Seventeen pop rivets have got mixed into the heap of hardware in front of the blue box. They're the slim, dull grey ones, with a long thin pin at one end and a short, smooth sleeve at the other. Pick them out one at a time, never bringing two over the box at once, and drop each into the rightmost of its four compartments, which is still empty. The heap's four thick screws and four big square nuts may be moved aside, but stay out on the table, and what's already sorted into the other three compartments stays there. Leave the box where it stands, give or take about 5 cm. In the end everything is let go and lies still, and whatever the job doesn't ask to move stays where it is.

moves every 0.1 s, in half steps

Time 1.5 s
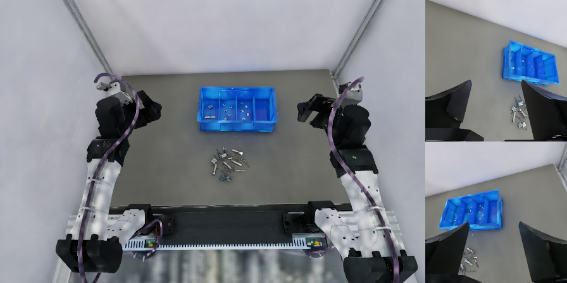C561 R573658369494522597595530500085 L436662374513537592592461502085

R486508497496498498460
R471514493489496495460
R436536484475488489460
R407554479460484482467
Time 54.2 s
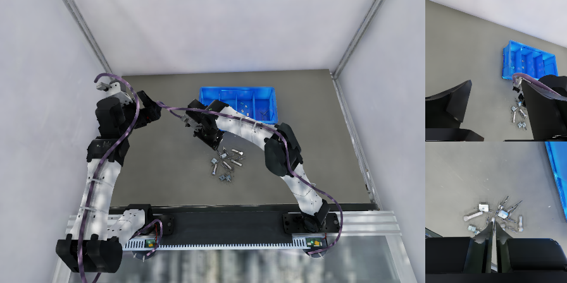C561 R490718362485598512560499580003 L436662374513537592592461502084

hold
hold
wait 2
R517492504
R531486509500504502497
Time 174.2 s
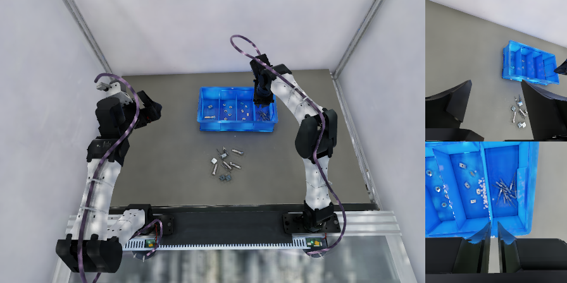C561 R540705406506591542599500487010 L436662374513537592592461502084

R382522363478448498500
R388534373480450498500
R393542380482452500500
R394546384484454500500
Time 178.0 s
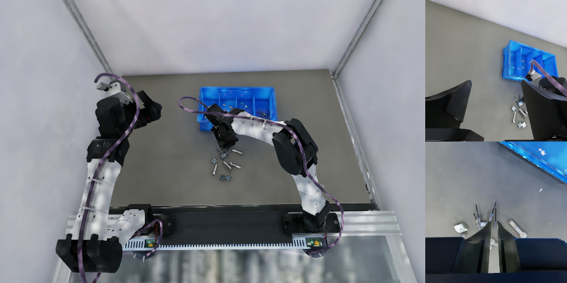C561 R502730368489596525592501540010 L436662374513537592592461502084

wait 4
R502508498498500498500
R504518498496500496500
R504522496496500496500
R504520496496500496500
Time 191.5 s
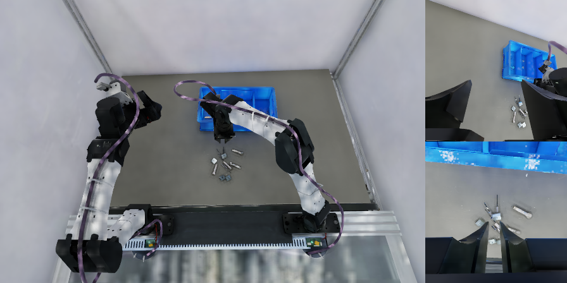C561 R500718370497597525600502505017 L436662374513537592592461502084

R509536493497502490500
R504516496
hold
R494492501
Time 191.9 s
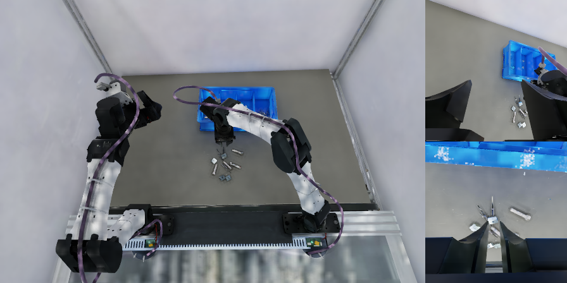C561 R501722369501597524600498504017 L436662374513537592592461502084

R496492500
R496492502
R498494502
R498492502
R498494502
R498494502
R498494502
R498494502
R498494502
R498494502
R498494502
R498494502
R498494500
R500494500
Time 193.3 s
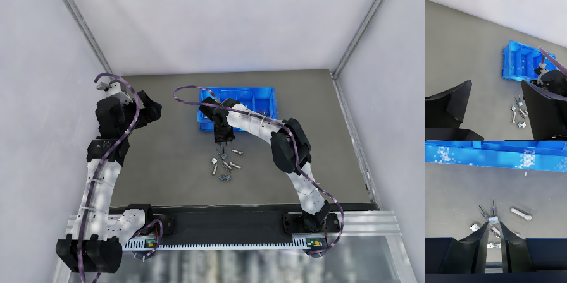C561 R501722370501597524600498504017 L436662374513537592592461502084

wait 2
R500514498
R500532498498498500500
R500552496
R503572492
R507572489
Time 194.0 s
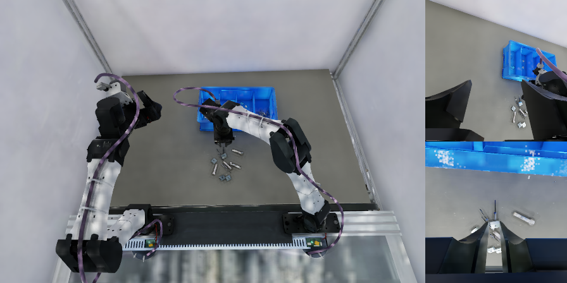C561 R500726370500597526600499504017 L436662374513537592592461502084

R503564492
R501552494
R503548494
R509550489494498497500
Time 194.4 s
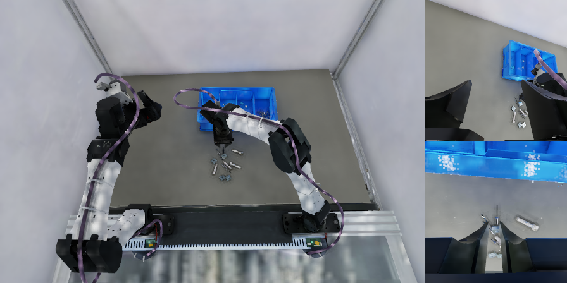C561 R499728371498596528600501504017 L436662374513537592592461502084

R511550485493498495500
R513552485491498493500
R511546487491498495500
R509542487493498495500
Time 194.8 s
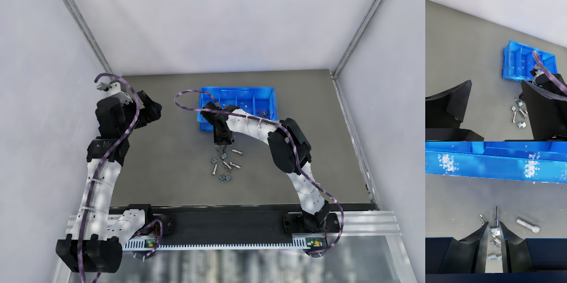C561 R499729371498596528600501504017 L436662374513537592592461502084

R511542487491498495500
R513542485491498493500
R513542485491498493500
R513542485491498493500
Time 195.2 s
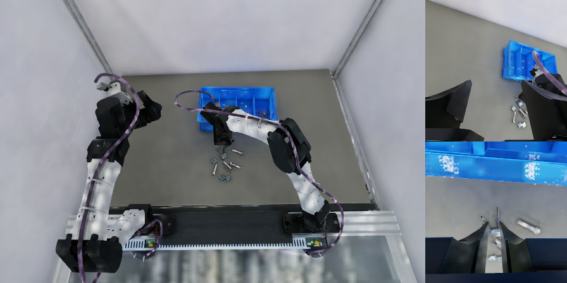C561 R499730371498596528600501504017 L436662374513537592592461502084

R513538485491498493500
R509526489493498495500
R502508496
hold
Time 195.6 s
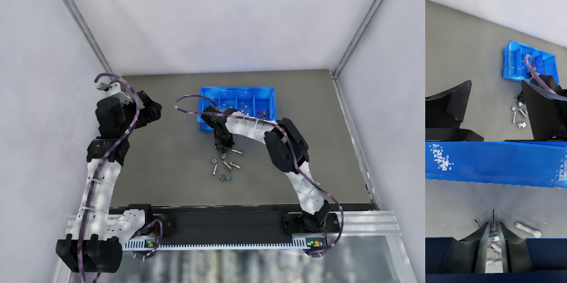C561 R501734369501597525600498505017 L436662374513537592592461502084

hold
R500500500500500500482
R500500500500500502482
R498500500500500502489
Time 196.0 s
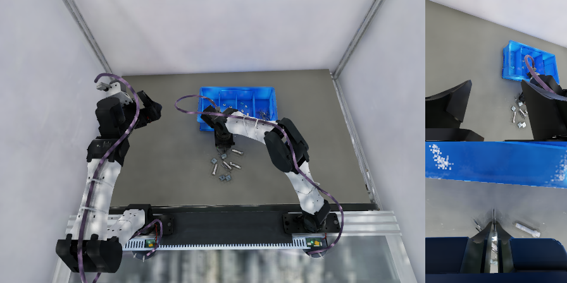C561 R501734369501597525600497505005 L436662374513537592592461502084

R496500500498500502495
R496500500498500502495
R496500500500502502495
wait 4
R500482500
R502466502
R524428504504496502495
R547390507506494501495
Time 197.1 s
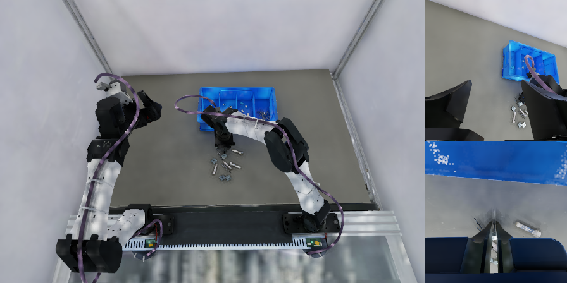C561 R501734368500597523600498506005 L436662374513537592592461502084

R586362519512488501495
R619346528516484502495
R649362539518482500495
R659390542518478496495
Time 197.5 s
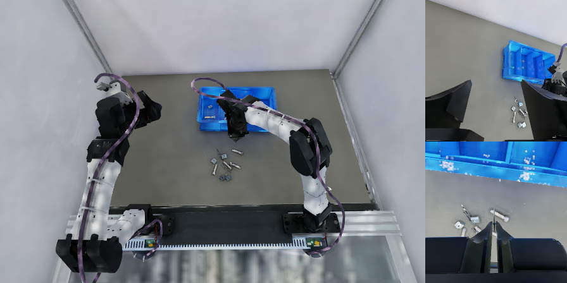C561 R513717373495596529600502509005 L436662374513537592592461502084

R652422555516476494495
R642440568516472494495
R620454596518470498495
R604460614520468500495
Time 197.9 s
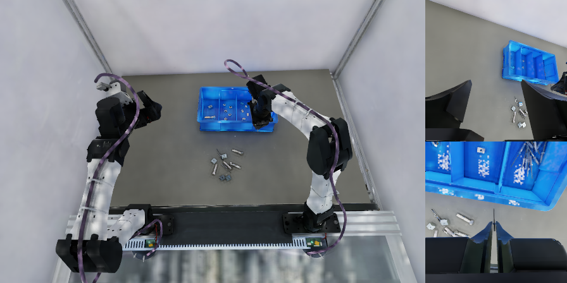C561 R538710384494594533599501515005 L436662374513537592592461502084

R576468637524468502495
R552480656526468503495
R529524630520472500495
R516556595514476499495
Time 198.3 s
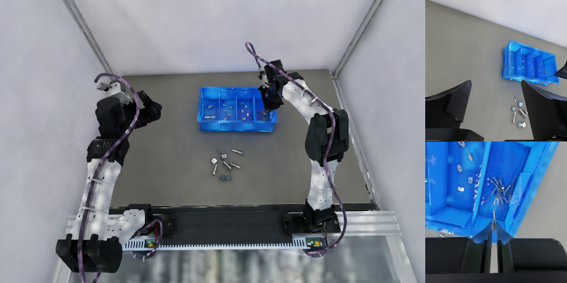C561 R548713404489591539597501524005 L436662374513537592592461502084

R503552552510482499495
R500534536512488501495
R502508524512492501495
R504494518510496499495
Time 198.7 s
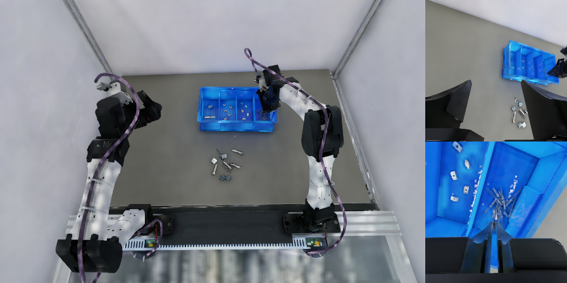C561 R547721408486591540595502530005 L436662374513537592592461502084

R506488516508496499495
R507486511506498497495
R509488509506498497495
R509488509506498497495
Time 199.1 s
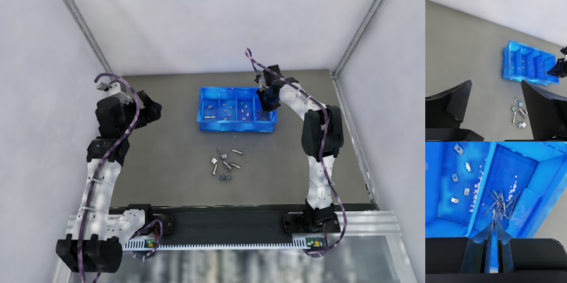C561 R546721408486590541595502530005 L436662374513537592592461502084

R507488507
R507490507
R506490503
R504490504
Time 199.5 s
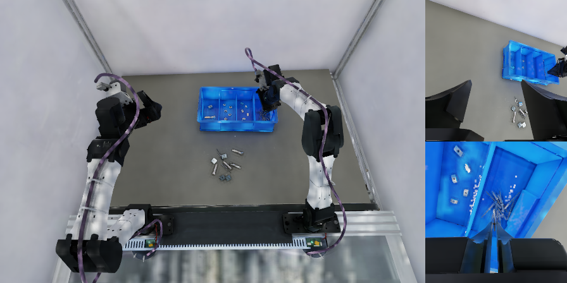C561 R547720409485590542595501532005 L436662374513537592592461502084

R502490502
R500492502
R500490502
R500492502
R500492502
R500492502
R500492500
R500492502
R500492500
R500492500
R500492500
R500494500
hold
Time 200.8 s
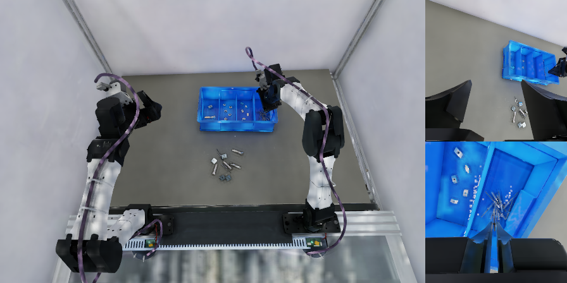C561 R547719409486589543595500532005 L436662374513537592592461502084

hold
hold
hold
R500504500498500500514
hold
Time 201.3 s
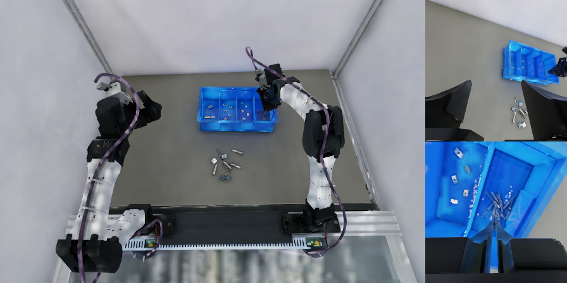C561 R547719409486589543595500532006 L436662374513537592592461502084

hold
R500502500498500500492
R500502500498500500491
R500502500498500500493
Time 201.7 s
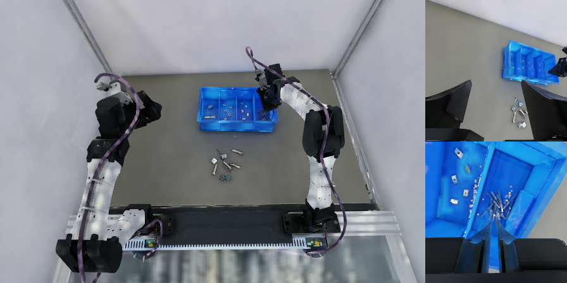C561 R547719409486589543595500532009 L436662374513537592592461502084

hold
hold
hold
R498488496
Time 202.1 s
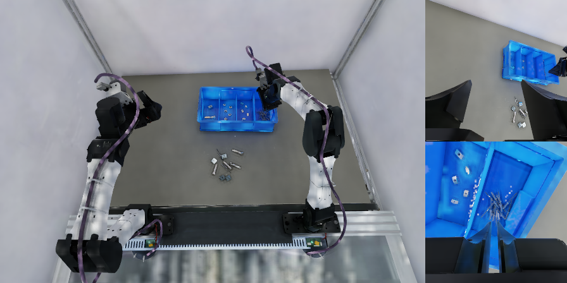C561 R547718410486589543595500531009 L436662374513537592592461502084

R497472494
R475442472494494499500
R455416448490490497500
R422434409481484494500
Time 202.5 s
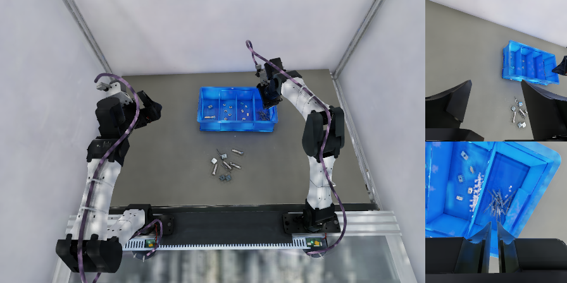C561 R545711409485590541594500533009 L436662374513537592592461502084

R391454374477478490500
R376486352473476489500
R380506347473478487500
R392524350472480485500
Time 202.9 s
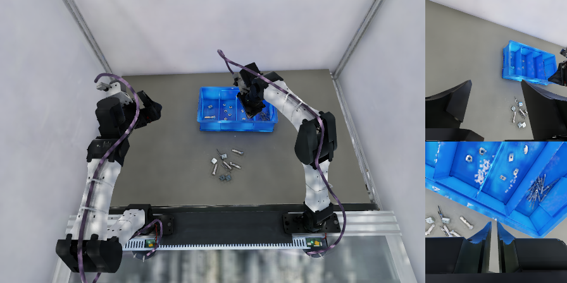C561 R527707393483593531589501546009 L436662374513537592592461502084

R402538351472484483500
R405550355474484481500
R405560359474484481500
R410578362474484479500
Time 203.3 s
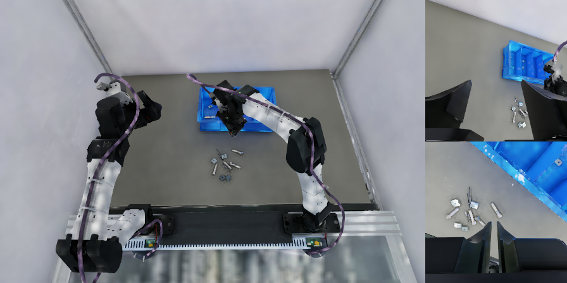C561 R509709373484597521583501556009 L436662374513537592592461502084

R416600368471484475500
R439600392475490476500
R457584416482496480500
R481548454491502489500
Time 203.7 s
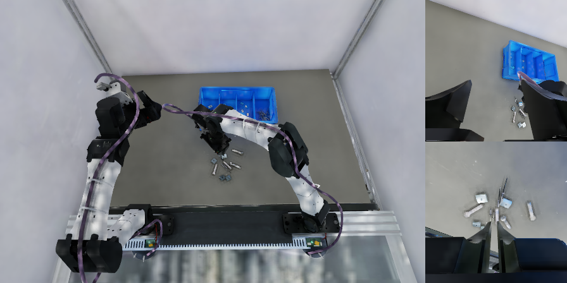C561 R496721356492599508577501564009 L436662374513537592592461502084

R496526476495504492500
R503522486497504492500
R505522487497502492500
R505522487497502492500
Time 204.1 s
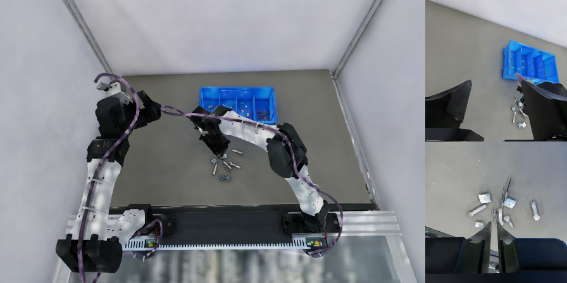C561 R495722355492599508578501563009 L436662374513537592592461502084

R505522487497500492500
R505520487497500492500
R505520489497500494500
R505514489
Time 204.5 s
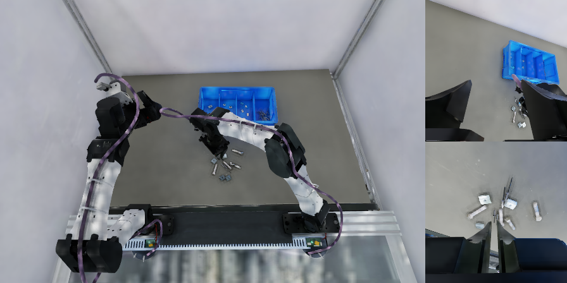C561 R495724354494600507578500563009 L436662374513537592592461502084

R505508493
R504504498
hold
hold
R498510500502502502500
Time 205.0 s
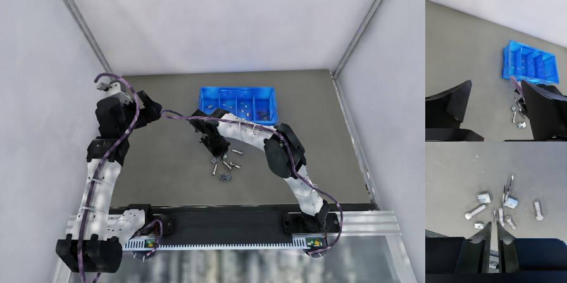C561 R496725353495600507578500562009 L436662374513537592592461502084

R496520502505504506500
R494530505505506506500
R491528507507506509500
R485514512507504511500
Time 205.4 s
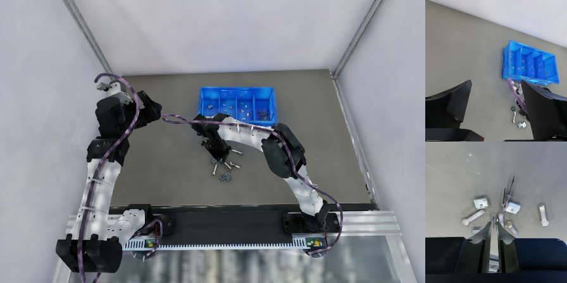C561 R497731352496600506579499561009 L436662374513537592592461502084

R485506512507504509500
R485494512507502509500
R487488511507502507500
R491488509505500506500
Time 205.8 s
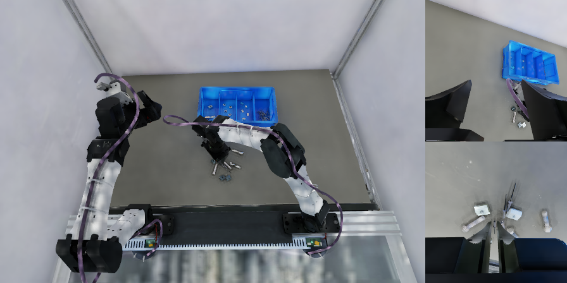C561 R496733353494600508580500560009 L436662374513537592592461502084

R493486507
R495486507
R495486507
R494486505
R494486505
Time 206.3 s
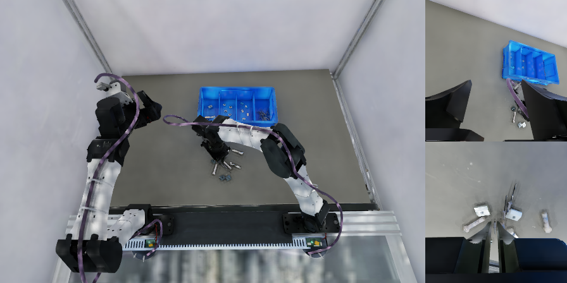C561 R496733353494599508580500560009 L436662374513537592592461502084

R496486504
R496486504
R496488504
R496488504
R496492502
R498496502
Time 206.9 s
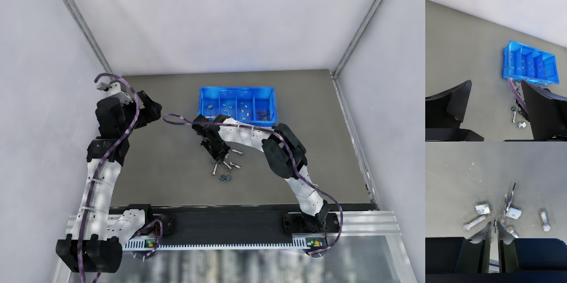C561 R495731353493599509580500560009 L436662374513537592592461502084

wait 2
R500508500498500498500
R502518498
R504522498496500496500
R506528497495500494500
R508530495495500492500
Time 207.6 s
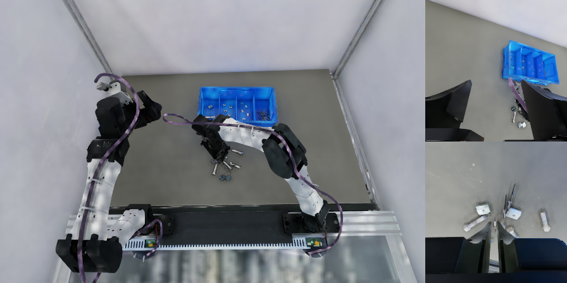C561 R495731353492599510580500560009 L436662374513537592592461502084

R507534493493500493500
R508532495493500493500
R508532495493500493500
R508532495493500493500
R508532495493500493500
R508532495493500493500
R507530493495500492500
R508522495495500494500
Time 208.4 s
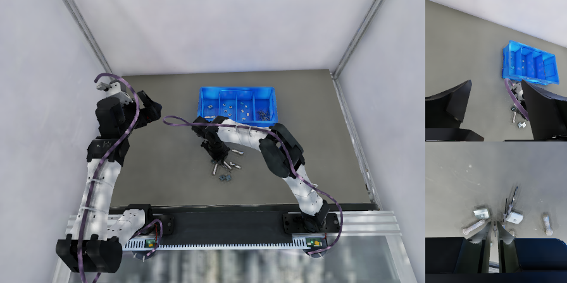C561 R496734353494600508580500560009 L436662374513537592592461502084

R504510498
R502502498
hold
R504502498
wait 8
R502490502502502500500
R502478504504504502500
R499454526509510507500
R493428549515514513500
R489416569522518514500
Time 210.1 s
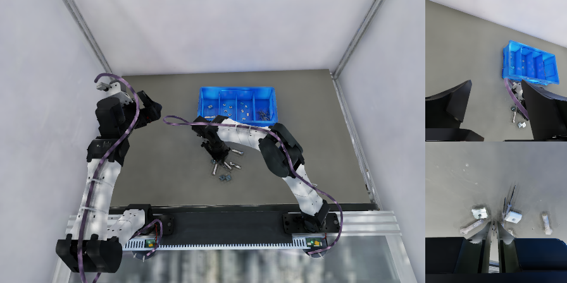C561 R496733354495600508581499559009 L436662374513537592592461502084

R483408588526522517500
R484420578524518516500
R488438560519514512500
R495458535513510507500
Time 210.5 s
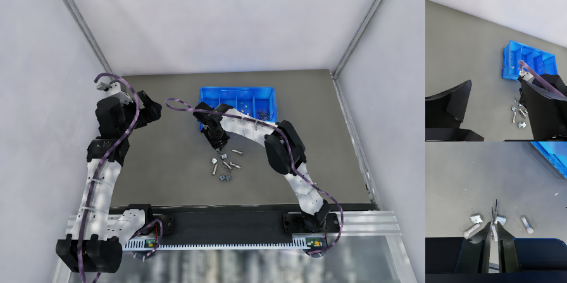C561 R494725365490598517585500553009 L436662374513537592592461502084

R498470518509508505500
R495474513508506503500
R495474513509506505500
R495474513509506505500
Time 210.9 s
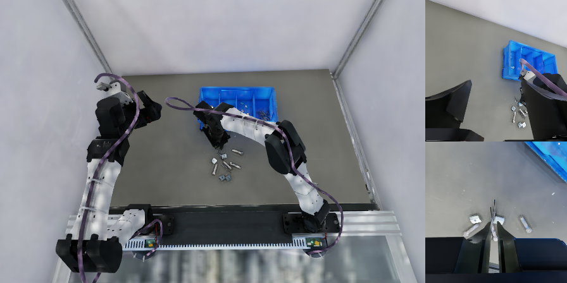C561 R495725365490598517585499552009 L436662374513537592592461502084

R493474513509506505500
R493474513507504505500
R493474511507502505500
R493476509507502505500
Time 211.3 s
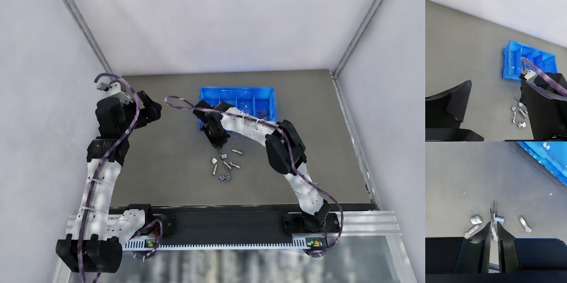C561 R494724366490598519586499550009 L436662374513537592592461502084

R496482504
R498486502
R498490502
hold
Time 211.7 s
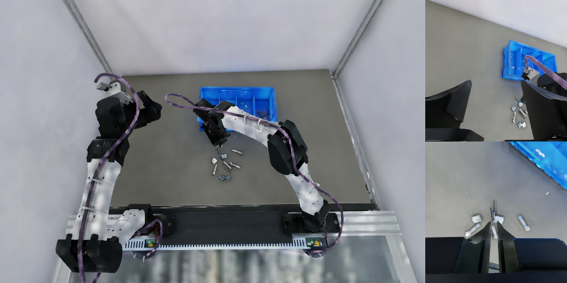C561 R494722367489597521587499550009 L436662374513537592592461502084

hold
R500506500
R500506500
R500506500
R500506500
R500506500
R500506498
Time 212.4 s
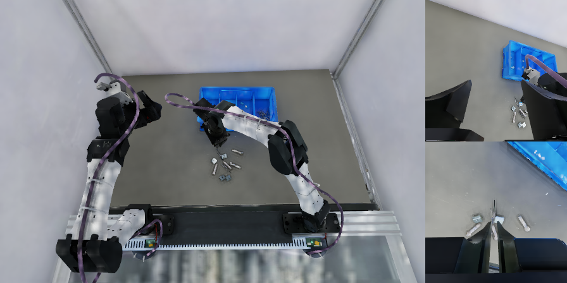C561 R494721367488597521587499550009 L436662374513537592592461502084

R502506498
R502506498
R502506498
R502506498
R502506498
R502520500500502500500
R500534502
R500550502500506502500
